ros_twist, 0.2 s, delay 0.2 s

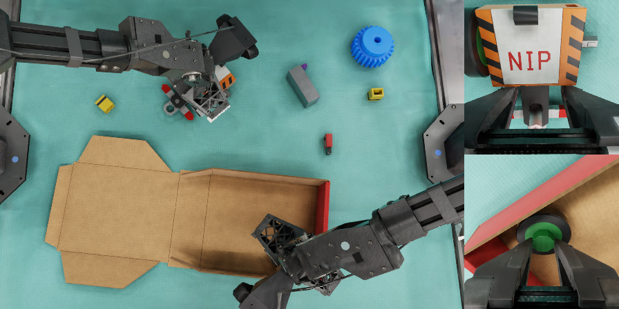R -173 -107 33, 0 0 -100, 64 77 0, 21. L 135 68 26, 16 4 -99, -75 -65 -15, 45. Camera -160 13 786, 22 -2 -98, -1 -100 2

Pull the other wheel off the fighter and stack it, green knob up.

right_twist: {linear: {x: -0.002, y: 0.003, z: 0.001}, angular: {x: 0.00, y: 0.00, z: 0.00}}
right_gripper: {position: 0.000}
left_twist: {linear: {x: 0.000, y: 0.001, z: -0.001}, angular: {x: 0.00, y: 0.00, z: 0.00}}
left_gripper: {position: 0.044}
